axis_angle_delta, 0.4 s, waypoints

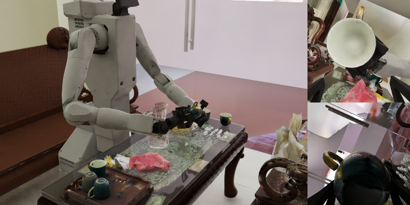R 594 -35 246, 32 94 13, 42 -1 -91, 70. L 568 32 203, 21 -91 36, -91 -4 42, 89. Camera 1363 -1508 912, -53 77 -34, 82 57 0

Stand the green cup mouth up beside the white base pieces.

right position: -0.1 0.3 0.6; rotation: 0.74 -0.28 0.61 1.0; gripper: 2.9
left position: 0.2 0.1 0.2; rotation: -0.30 -0.12 0.95 0.5; gripper: 9.0
